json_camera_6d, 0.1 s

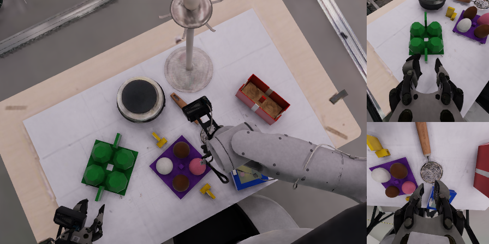R 85 47 963, -11 -1 99, 87 -49 9, 24. L -236 226 941, 26 -70 67, 95 29 -6, 33. Camera 1024, 0 -18 -98
{"right": {"position": [0.085, 0.047, 0.963], "rotation": [-0.486, -0.871, -0.065, 0.867, -0.490, 0.086], "gripper": 0.024}, "left": {"position": [-0.236, 0.226, 0.941], "rotation": [0.154, -0.654, -0.741, 0.954, 0.293, -0.060], "gripper": 0.033}}

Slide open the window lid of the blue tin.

{"right": {"position": [0.098, 0.069, 0.956], "rotation": [-0.443, -0.896, -0.028, 0.892, -0.444, 0.089], "gripper": 0.024}, "left": {"position": [-0.236, 0.226, 0.941], "rotation": [0.154, -0.654, -0.740, 0.954, 0.293, -0.060], "gripper": 0.034}}
